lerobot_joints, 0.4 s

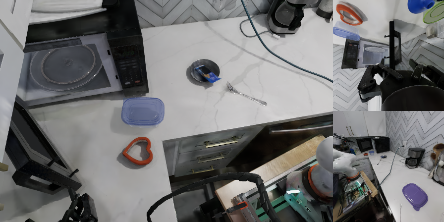R joints -46 -54 104 -80 -6 132 71, 765 -235 266, 23 -84 -49, 97 26 1, 84. Camera 560 -94 756, -20 -44 -87, -91 42 0
{"j1.pos": -46.5, "j2.pos": -53.8, "j3.pos": 104.1, "j4.pos": -79.9, "j5.pos": -6.3, "j6.pos": 131.8, "j7.pos": 71.4, "grip.pos": 100}

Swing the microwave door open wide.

{"j1.pos": -46.4, "j2.pos": -52.5, "j3.pos": 105.0, "j4.pos": -81.8, "j5.pos": -6.8, "j6.pos": 134.2, "j7.pos": 70.1, "grip.pos": 99}
